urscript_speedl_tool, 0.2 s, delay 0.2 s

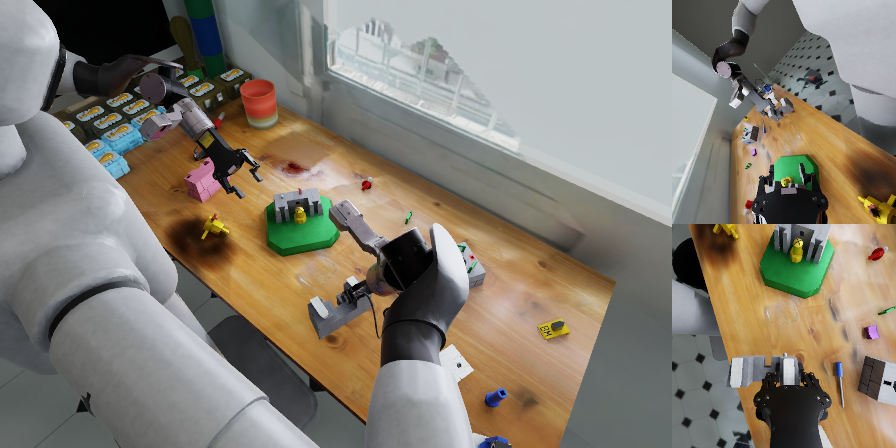R 43 635 339, -24 91 34, 84 2 55, 33. L -190 543 542, 64 52 -56, -74 60 -30, 49. Camera 735, 0 78 62, 100 0 0

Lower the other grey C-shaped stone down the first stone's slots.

speedl(in_tool([0.139, -0.036, -0.008, 0.16, 0.39, -0.18]), a=5) # right
rq_move(255) # right
speedl(in_tool([0.031, 0.014, -0.009, -0.11, 0.22, 0.38]), a=5) # left
rq_move(79) # left
